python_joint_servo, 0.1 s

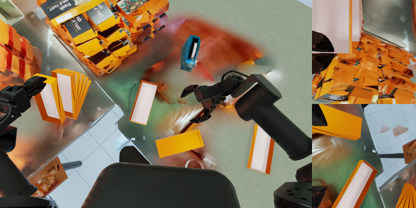R joints -15 -51 36 -108 3 11 74, 313 -134 201, -19 58 -79, 95 31 0, 105. L joints 9 20 45 -103 133 50 60, 420 447 314, 77 -21 -60, 57 -17 80, 2. Camera 150 1 973, 24 -1 -97, -2 -100 0
right.servo_j([-0.259, -0.885, 0.635, -1.888, 0.057, 0.193, 1.283])
right.gripper.move(0.105)
left.servo_j([0.159, 0.351, 0.782, -1.797, 2.314, 0.873, 1.047])
left.gripper.move(0.002)

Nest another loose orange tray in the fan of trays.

right.servo_j([-0.222, -0.918, 0.673, -1.950, 0.146, 0.250, 1.248])
left.gripper.move(0.000)
